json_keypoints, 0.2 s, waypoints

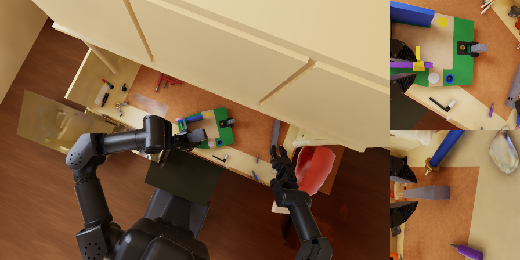R 609 -369 60, 69 12 -71, -18 98 -1, 29. L 480 53 160, 28 -40 -87, -81 -58 1, 18. Camera 413 46 1126, 11 4 -99, 38 -93 0
{"right": {"points": [525.8, -383.4, 145.4, 613.6, -392.8, 60.5, 604.8, -344.7, 60.2]}, "left": {"points": [446.4, 101.6, 264.6, 464.4, 42.1, 160.2, 495.3, 64.2, 159.9]}}

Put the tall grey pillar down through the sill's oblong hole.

{"right": {"points": [528.0, -383.8, 143.4, 616.1, -392.8, 58.9, 607.0, -345.1, 58.3]}, "left": {"points": [446.3, 101.7, 264.3, 464.2, 42.0, 160.0, 495.4, 64.3, 159.6]}}
